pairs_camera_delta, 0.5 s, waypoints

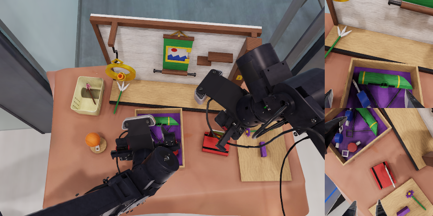R 136 23 592, -26 18 95, 60 -74 30, 21. L -39 60 719, -2 -57 82, 99 -14 -7, 73. Camera 813, -1 -37 -93

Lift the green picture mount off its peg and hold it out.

R: position x=-3 y=-1 z=+1 rotation rx=-0.3 ry=-0.6 rz=-0.2 grip=-1 | L: position x=+72 y=-146 z=+27 rotation rx=+23.9 ry=-3.1 rz=+11.9 grip=+9
